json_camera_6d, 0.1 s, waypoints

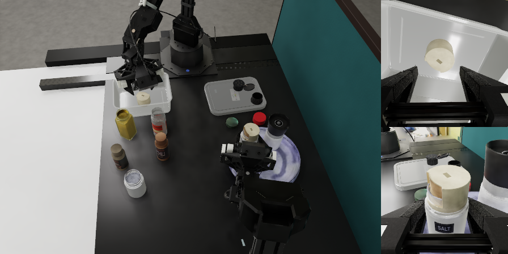R 175 29 906, 17 -73 66, 99 13 -11, 49. L -164 -126 1024, -1 59 81, -92 32 -24, 58. Camera 815, 0 -59 -81
{"right": {"position": [0.175, 0.029, 0.906], "rotation": [0.008, -0.669, -0.744, 0.985, 0.133, -0.109], "gripper": 0.049}, "left": {"position": [-0.164, -0.126, 1.024], "rotation": [0.394, 0.746, -0.537, -0.919, 0.316, -0.235], "gripper": 0.058}}

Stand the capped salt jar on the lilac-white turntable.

{"right": {"position": [0.174, 0.033, 0.908], "rotation": [0.013, -0.678, -0.735, 0.986, 0.130, -0.103], "gripper": 0.006}, "left": {"position": [-0.166, -0.127, 1.024], "rotation": [0.390, 0.749, -0.536, -0.921, 0.313, -0.233], "gripper": 0.059}}
